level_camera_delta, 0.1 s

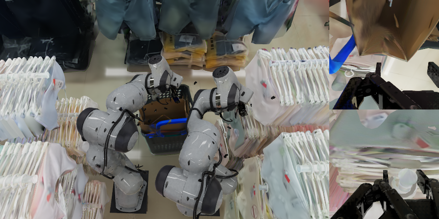R 395 1031 560, 51 86 -4, -4 7 100, 49. L 62 1152 713, 32 95 -1, -25 10 96, 74. Camera 1983, -1 88 48, 100 1 0

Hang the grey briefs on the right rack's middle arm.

R500500500500500500474 L500500500500500500501
